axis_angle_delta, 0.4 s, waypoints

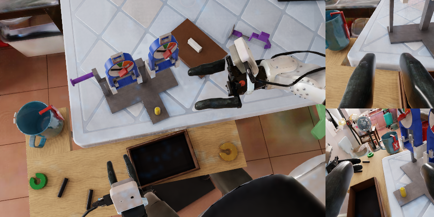R 242 -103 202, 42 90 -9, 84 -43 -34, 74. L 214 112 114, 94 -22 -24, -24 -97 -7, 26. Camera 141 43 680, 21 -13 -97, -54 -84 0

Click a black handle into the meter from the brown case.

right position: 0.0 0.0 0.0; rotation: -0.15 0.65 -0.75 0.4; gripper: 7.5
left position: -2.8 7.4 -2.8; rotation: 0.34 0.83 -0.45 23.4; gripper: 2.6
